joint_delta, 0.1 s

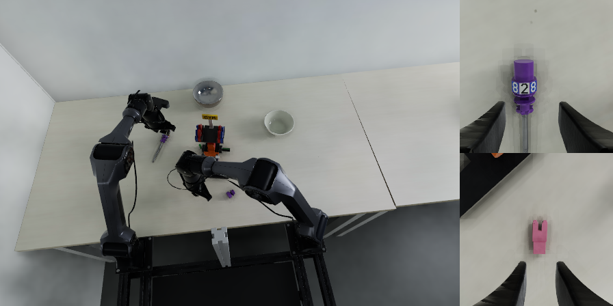R joints 64 124 -92 2 61 109, 201 76 54, -2 2 -100, -76 -65 0, 23. L joints -10 129 -104 -5 62 19, 473 211 74, 10 -10 -99, -44 -90 4, 46. Camera -156 -33 998, 47 -3 -88, -9 -100 -1

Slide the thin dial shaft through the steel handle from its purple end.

L493516482523504479501
